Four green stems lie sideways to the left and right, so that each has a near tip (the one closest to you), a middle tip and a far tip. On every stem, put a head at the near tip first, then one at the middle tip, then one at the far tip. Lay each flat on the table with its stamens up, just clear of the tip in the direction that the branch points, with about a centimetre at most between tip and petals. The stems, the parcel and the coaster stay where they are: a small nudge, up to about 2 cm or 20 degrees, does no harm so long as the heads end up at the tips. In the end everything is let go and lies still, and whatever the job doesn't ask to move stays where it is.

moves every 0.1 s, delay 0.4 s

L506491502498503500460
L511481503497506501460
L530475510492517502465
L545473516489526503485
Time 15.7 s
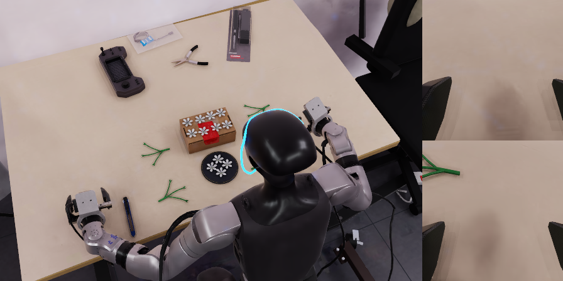C556 R570757454457540581581479554082e594738371 L413759385464529589593512534082e470734325

L559479520485533503495
L564486521484535503500
L566492520483535503500
L567496519483535503500
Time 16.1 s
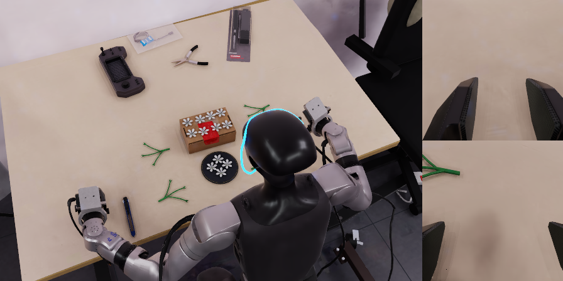C556 R570757454457540581581479554082e594738371 L418755385474535590596516521037e469732321

L568499518482535503500
L568501517482535503500
L569505515481534504500
L569509514480534504500
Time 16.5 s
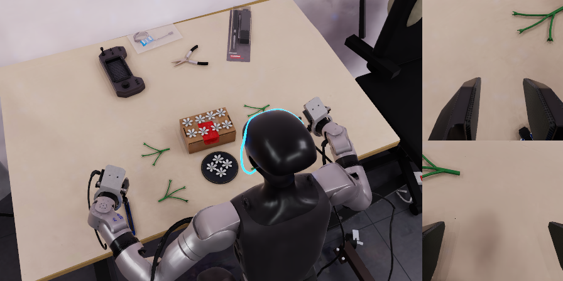C556 R570757454457540581581479554082e594738371 L440750392510553584595521476035e465725319

L570513513480532504500
L570516512479531504500
L561518509482524504500
L548517507486518504500
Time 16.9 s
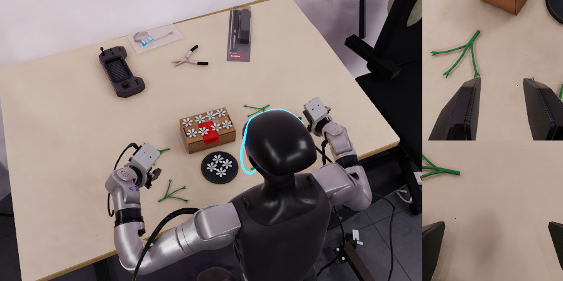C556 R570757454457540581581479554082e594738371 L465748400540568561573516434035e460720329

L529514505491509503500
L519508506496504502500
L507503505
L502499505
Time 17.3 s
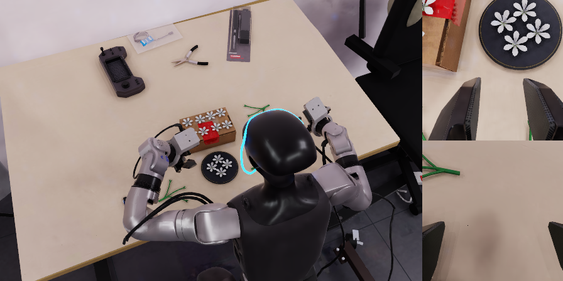C556 R570757454457540581581479554082e594738371 L490752405553579529544504410035e460719347

L500496505
L500495506
L500495506
L500495506
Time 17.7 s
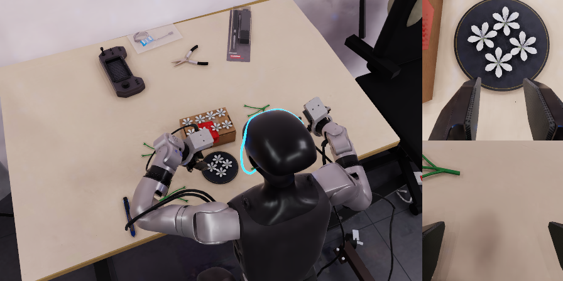C556 R570757454457540581581479554082e594738371 L497756405554582519538497407035e463721353

L499496504
L499497503
L499497502
L500498502
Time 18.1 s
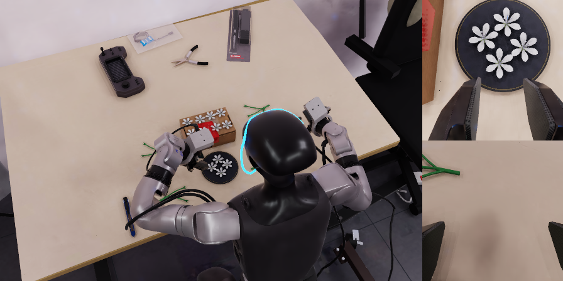C556 R570757454457540581581479554082e594738371 L497755405553582520538498407035e463721353

hold
hold
hold
hold
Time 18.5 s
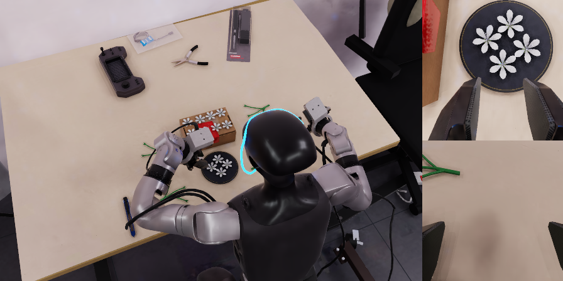C556 R570757454457540581581479554082e594738371 L497755406553582521538499408035e463720354

L505507501
L510514502
L513522501
L512528499
L508525499
L504520499
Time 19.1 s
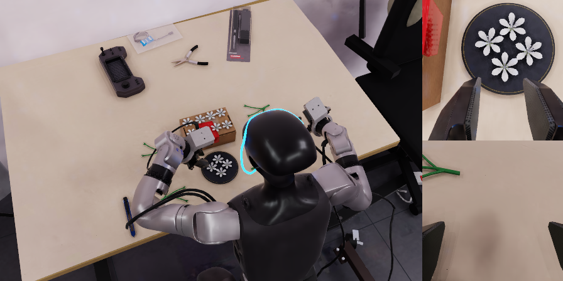C556 R570757454457540581581479554082e594738371 L498755407553582522538500408035e463721354

L501514498
L502512497
L502508497
L502505497
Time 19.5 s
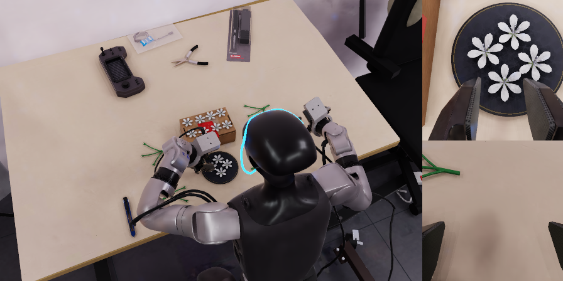C556 R570757454457540581581479554082e594738371 L501762408553582522539500408035e466725355

L501504497
L502504497
L502503497
L502503496
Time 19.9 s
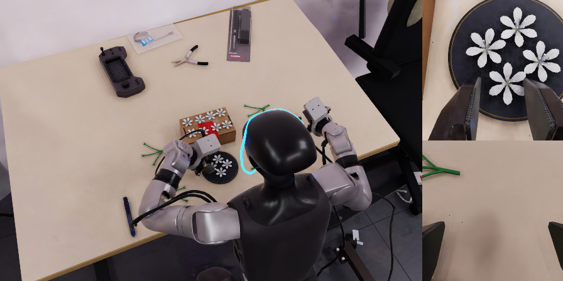C556 R570757454457540581581479554082e594738371 L501765408553582523539500408035e467726355

L501502497
L501501498
hold
hold
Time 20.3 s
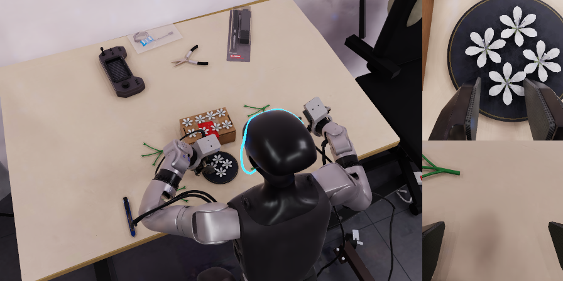C556 R570757454457540581581479554082e594738371 L501766408553582522539500408035e467726355

L500500500500500500478
L500501500500500500478
L500500500500500500488
L500500500500500500491
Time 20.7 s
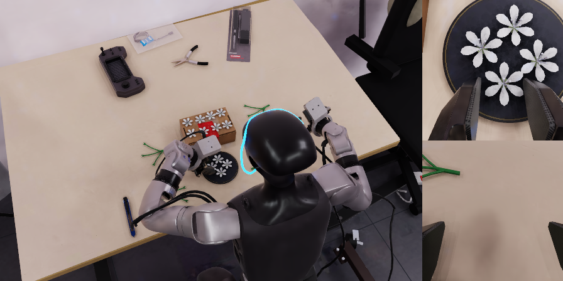C556 R570757454457540581581479554082e594738371 L502766407553582521538499408035e467726354

L498490498500500500491
L497479495500500500491
L489470479500502499490
L483466465500504499490
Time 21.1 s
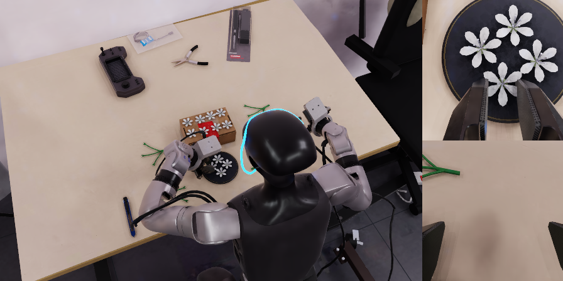C556 R570757454457540581581479554082e594738371 L502766407553582521538499408022e466726354

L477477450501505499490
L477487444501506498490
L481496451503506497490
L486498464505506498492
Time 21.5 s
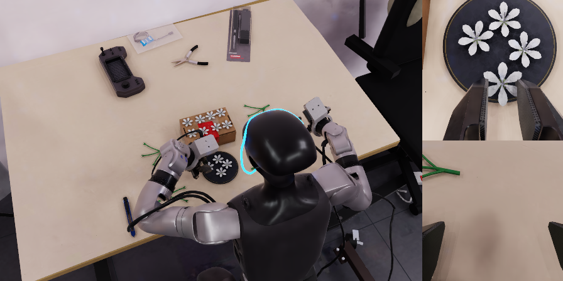C556 R570757454457540581581479554082e594738371 L498760403552583520538499407022e464723350

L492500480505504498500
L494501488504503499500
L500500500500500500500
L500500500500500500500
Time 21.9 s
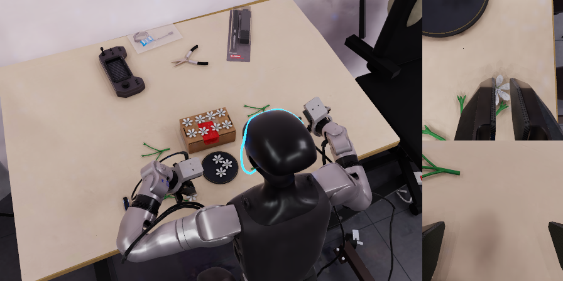C556 R570757454457540581581479554082e594738371 L489759382553583515533496406013e458717332

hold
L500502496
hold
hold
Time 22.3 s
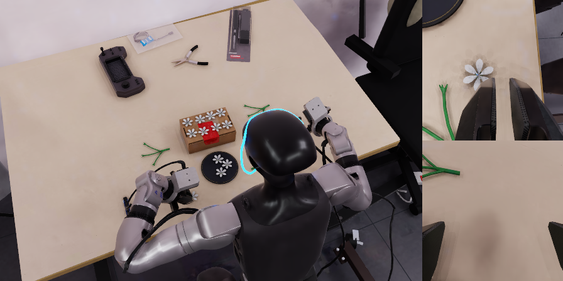C556 R570757454457540581581479554082e594738371 L488759379555582516530499405012e458715326

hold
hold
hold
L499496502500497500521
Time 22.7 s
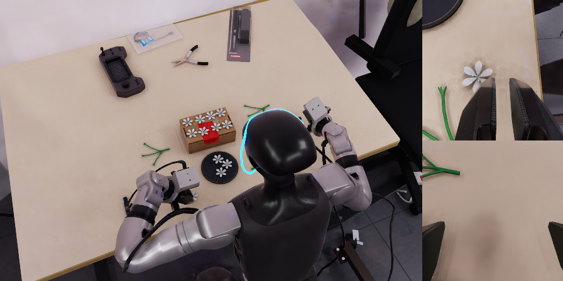C556 R570757454457540581581479554082e594738371 L488759378555582516529498404012e458715326

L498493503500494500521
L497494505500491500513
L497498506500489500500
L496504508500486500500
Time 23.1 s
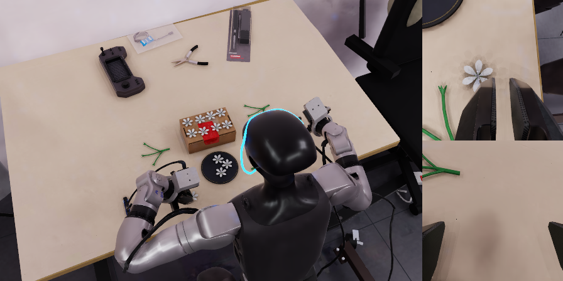C556 R570757454457540581581479554082e594738371 L488759378555582516530499405017e458715326

L496508509500484499500
L497510509501487499500
L498510507501490500500
L499506504500495500500
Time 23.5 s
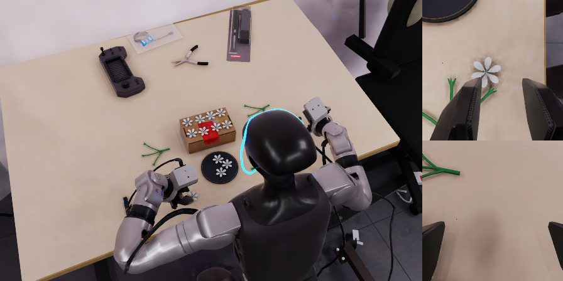C556 R570757454457540581581479554082e594738371 L486758380552582522540499408033e458714325

L500505501
L501503500
L501502500
hold
